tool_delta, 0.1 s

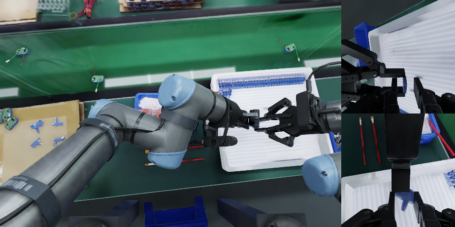R 273 604 140, -64 77 7, 11 0 99, 26. L 243 594 138, 76 64 -9, -64 77 7, 24. Camera 756, 1 96 28, 100 -1 0

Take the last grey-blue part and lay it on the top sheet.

R500500500500500500474 L500501504500500500501
